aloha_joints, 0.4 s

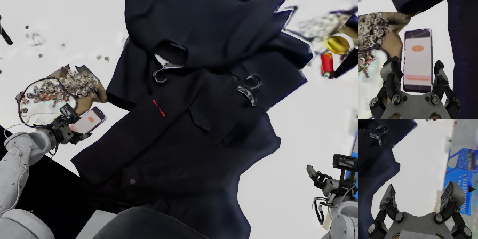R joints -68 -69 101 -97 -63 -24 63, 551 -347 161, 77 21 -61, 28 -96 2, 120. L joints 113 -60 -117 -88 73 -40 -14, 323 509 15, 73 -15 -67, -32 -94 -14, 83. Camera 189 1 1012, 32 17 -93, 47 -88 0
[1.973, -1.044, -2.051, -1.544, 1.279, -0.695, -0.239, 0.69, -1.187, -1.204, 1.771, -1.687, -1.103, -0.413, 1.103, 1.00]

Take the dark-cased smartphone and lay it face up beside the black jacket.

[2.082, -1.015, -2.138, -1.778, 1.087, -0.706, -0.433, 0.35, -1.258, -1.180, 1.760, -1.750, -1.013, -0.557, 1.104, 1.00]
